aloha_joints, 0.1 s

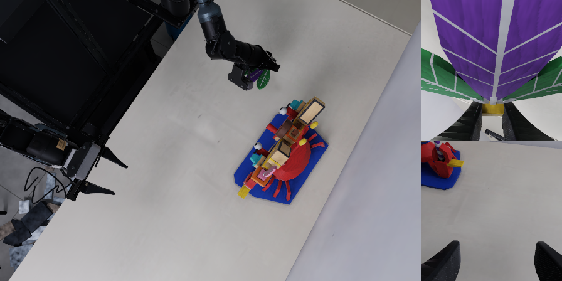R joints 13 37 -25 -2 30 2, 223 -267 227, 79 11 -60, 16 -99 2, 62. L joints -34 101 -56 57 56 24, 364 264 110, 47 52 -71, -88 20 -44, 20. Camera 453 -195 964, -12 18 -98, 84 55 0
[-0.585, 1.756, -0.983, 0.997, 0.972, 0.426, 0.20, 0.228, 0.650, -0.435, -0.030, 0.529, 0.039, 0.63]

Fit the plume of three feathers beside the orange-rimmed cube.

[-0.575, 1.728, -1.087, 0.907, 1.005, 0.337, 0.00, 0.228, 0.650, -0.435, -0.030, 0.529, 0.039, 0.63]
